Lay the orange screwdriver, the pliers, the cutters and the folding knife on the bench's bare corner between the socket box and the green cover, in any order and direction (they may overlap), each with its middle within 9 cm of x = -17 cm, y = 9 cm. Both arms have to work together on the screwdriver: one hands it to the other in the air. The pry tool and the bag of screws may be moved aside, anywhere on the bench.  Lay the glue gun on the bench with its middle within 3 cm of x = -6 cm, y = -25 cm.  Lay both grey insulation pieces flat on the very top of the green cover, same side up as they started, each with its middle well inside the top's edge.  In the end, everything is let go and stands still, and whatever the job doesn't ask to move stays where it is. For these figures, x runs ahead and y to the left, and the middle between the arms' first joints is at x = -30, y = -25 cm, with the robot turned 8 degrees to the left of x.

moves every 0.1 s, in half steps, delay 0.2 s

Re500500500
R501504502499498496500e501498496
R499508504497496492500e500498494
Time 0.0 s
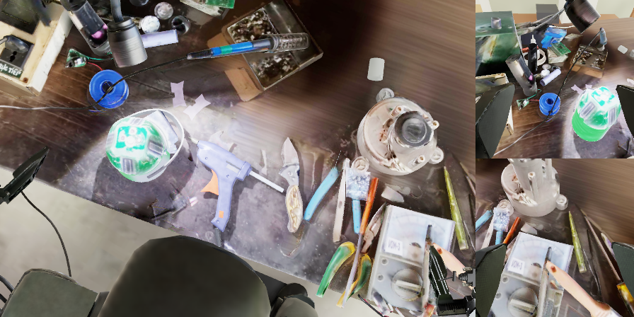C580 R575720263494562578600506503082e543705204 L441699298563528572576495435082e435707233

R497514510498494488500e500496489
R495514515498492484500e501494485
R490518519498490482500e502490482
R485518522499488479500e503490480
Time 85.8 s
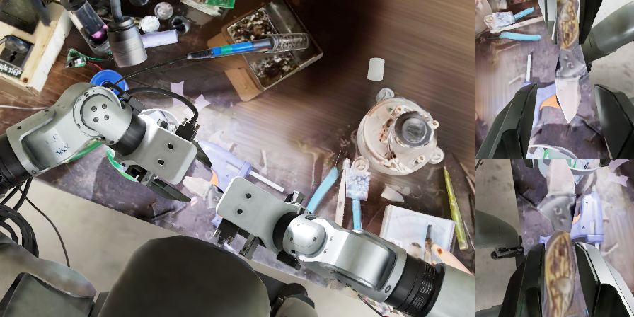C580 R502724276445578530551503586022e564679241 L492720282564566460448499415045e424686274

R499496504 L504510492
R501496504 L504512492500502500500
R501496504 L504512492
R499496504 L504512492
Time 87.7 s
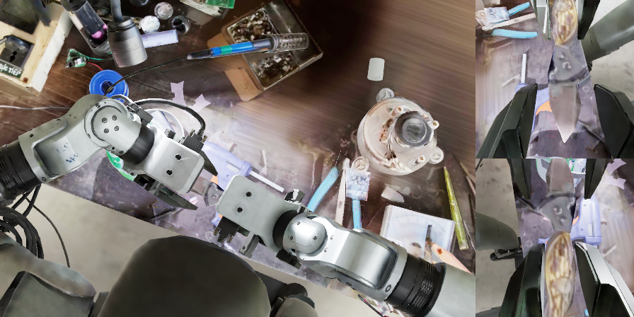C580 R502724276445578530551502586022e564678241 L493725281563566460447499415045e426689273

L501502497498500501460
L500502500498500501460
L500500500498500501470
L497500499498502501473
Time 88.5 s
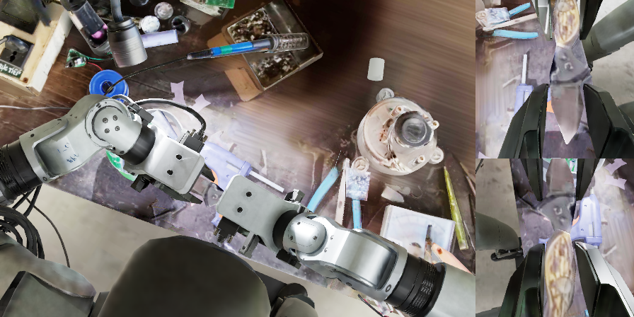C580 R502724276445578530551503586022e564678241 L494725281564566460447500415027e426689273

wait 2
R500500500500500500514
R502500499500500500510
R500500500500500500507
L503498501
R497500497 L503498501
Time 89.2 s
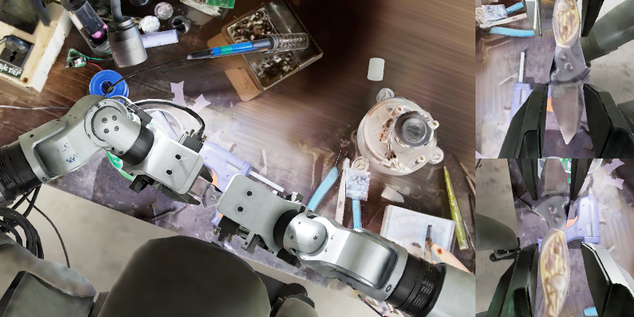C580 R503724277445578531552502586032e564678241 L493726281563566460448498415027e425689273

R497502497 L503498501
R506496494 L496496506499494498490
R516488490501502504500 L489492510499486498490
R523484486502502506500 L484490514499482498490
R523482486503502508500 L484488514499482496490
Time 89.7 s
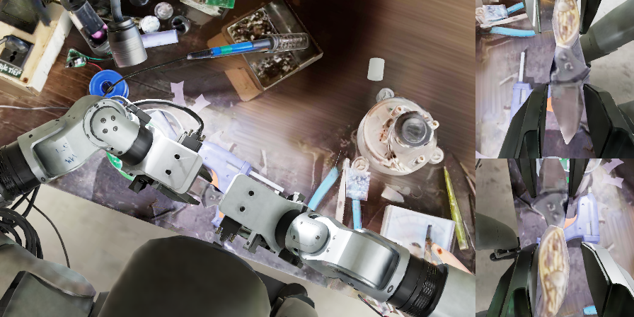C580 R504723276445578532552502585032e565677239 L492725281565566462451498413027e424688272

R515486488502500506500 L488488515499484496490
R512490492502502506500 L487488517499486496490
R513496489502506506500 L483488519501486497490
R519498489501510504500 L478488521499486498490
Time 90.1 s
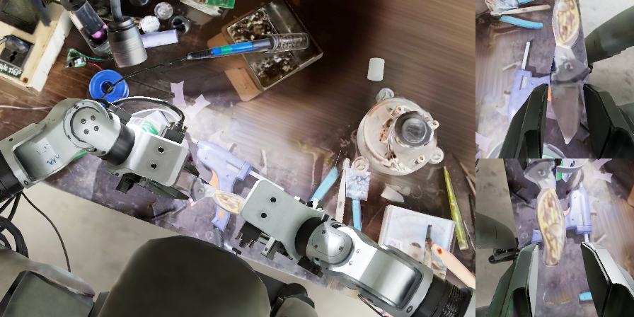C580 R509720275444575535555502584032e568674233 L489724283568565467460496409027e421685269

R519496489502510506500 L474488524501484497490
R520494491502510506500 L475488526501484497490
R520496491504510505500 L475488526501484497490
R510496492501506504500 L485490522501488497490
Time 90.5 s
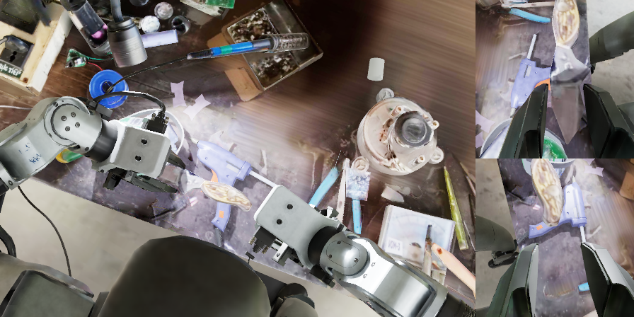C580 R514720274446574540561502579032e570672228 L484723285571565471467494406027e419682267

R504500494501506502500 L482492521501492497490
R504504494499508503500 L478494523502492499490
R507508491499510503500 L472494523501492502490
R507508489497510503500 L472492523503492501490
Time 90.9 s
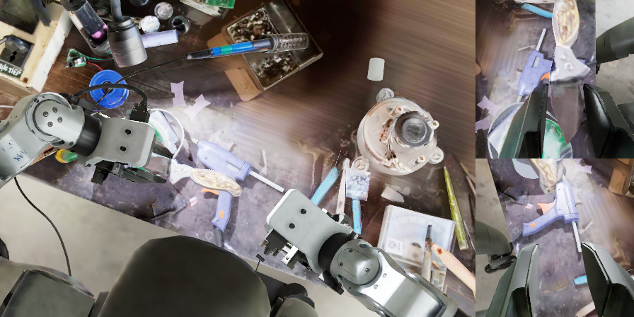C580 R516719274447573544565501576032e570671224 L481722288573564475473494404027e417680265

R506506492497510503500 L472492523503492501490
R506506492496510501500 L470492523503494501490e497502491
R507508489496510501500 L470492523503494501490e497504492
R507510489497510503500 L470496523503492501490
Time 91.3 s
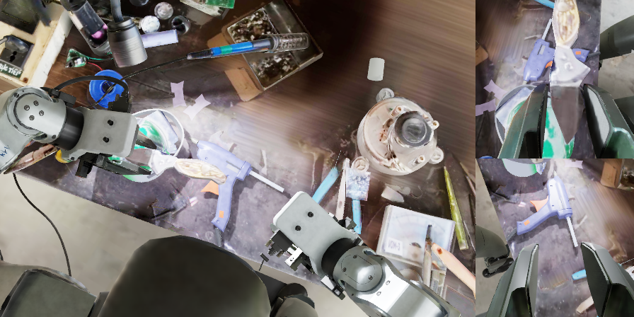C580 R518720274451572548570500571032e570670222 L475721291573565478477493403027e416679263

R505510490497510503500 L467498522501492502490
R504510492499510503500 L467498522501490502490
R504510492496510501500 L466500518501490502490
R503512490496510501500 L468498518503490501490
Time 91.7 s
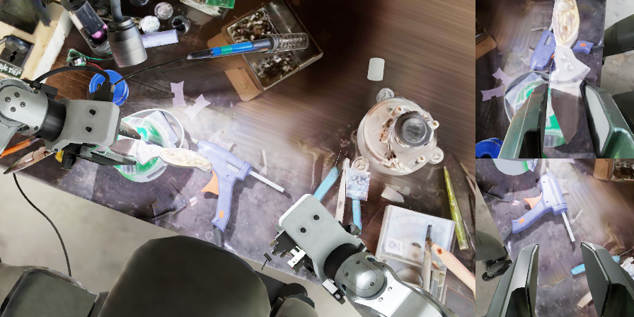C580 R520721273454572552575500566032e570670220 L470721294573566481481493402027e416679262

R502512489494510502500 L469496520502490499490
R502514487494510502500 L469498520502488499490
R500514487494510502500 L467498520502488499490
R500514487494508502500 L468498518500490500490
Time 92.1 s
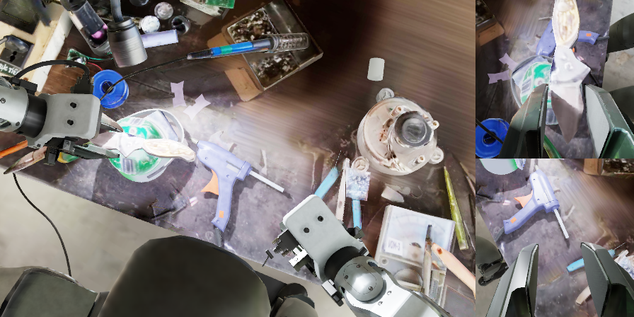C580 R521722274459572555580499561032e570671219 L465721297573566485487493401027e415678261

R500514487495510504500 L467500516502488499490
R500516487495512504500 L466502512500486500490
R500518487495512504500 L466502512502484499490
R500516489495512504500 L465502515502484499490
